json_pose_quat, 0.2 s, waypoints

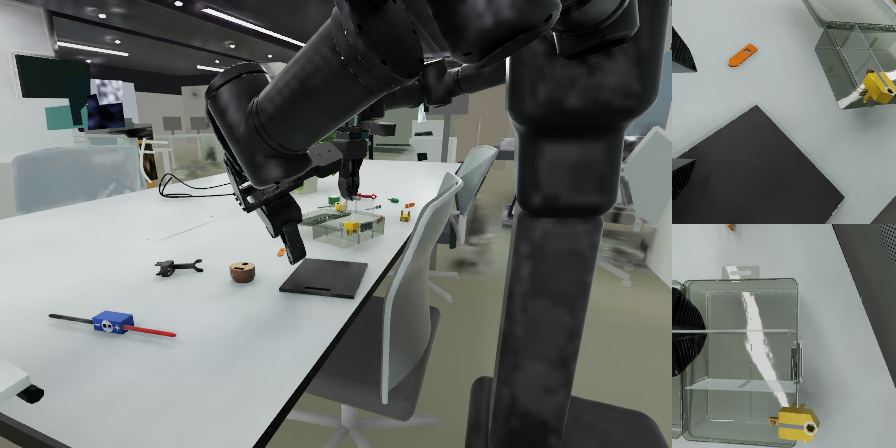R 427 -52 103, 0 -1 -100, 34 94 -1, 1. L 435 257 63, 21 -58 -79, -77 40 -50, 64. Camera 89 833 297, 38 -89 -28, -92 -39 -1
{"right": {"position": [0.427, -0.052, 0.103], "rotation": [0.002, 0.175, 0.985, -0.003], "gripper": 0.001}, "left": {"position": [0.435, 0.257, 0.063], "rotation": [0.048, 0.444, -0.834, 0.323], "gripper": 0.064}}

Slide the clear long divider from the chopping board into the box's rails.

{"right": {"position": [0.426, -0.050, 0.102], "rotation": [0.002, 0.176, 0.984, -0.003], "gripper": 0.000}, "left": {"position": [0.449, 0.267, 0.061], "rotation": [0.056, 0.510, -0.809, 0.286], "gripper": 0.065}}
